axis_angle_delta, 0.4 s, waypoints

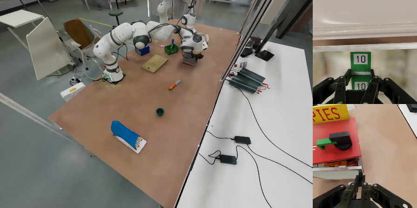R 664 24 134, 2 57 -82, 100 -4 0, 11. L 402 441 11, 0 1 -100, 38 -93 0, 51. Camera 882 -1151 891, -31 49 -81, 86 51 -2

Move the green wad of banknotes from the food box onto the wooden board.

right position: -1.5 -4.9 -0.2; rotation: -0.01 -0.01 -1.00 17.1; gripper: 0.0
left position: -0.1 0.2 0.3; rotation: -0.38 0.24 0.89 0.2; gripper: 3.9
